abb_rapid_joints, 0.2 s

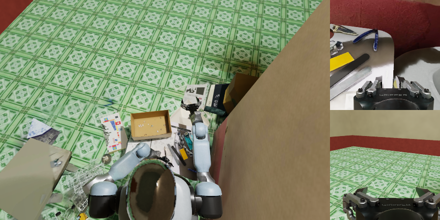R joints -52 81 29 98 6 -28 -7, 665 -209 260, 95 15 -26, 16 -99 2, 104. L joints 50 -64 18 -95 12 17 67, 189 -90 35, -32 -68 -66, -94 30 14, 31. Camera 25 -34 1378, 43 0 -90, 0 -100 0
T_ROB_R: MoveAbsJ [-51.6,81.1,29.2,97.7,5.8,-27.9,-7.1], vmax, fine, tool0;
T_ROB_R: g_MoveTo 103.6;
T_ROB_L: MoveAbsJ [50.0,-64.0,18.0,-95.4,11.7,16.9,66.9], vmax, fine, tool0;
T_ROB_L: g_MoveTo 31.1;

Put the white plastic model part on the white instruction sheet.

T_ROB_L: MoveAbsJ [49.1,-65.1,19.1,-94.4,12.3,16.6,67.6], vmax, fine, tool0;
T_ROB_L: g_MoveTo 26.3;
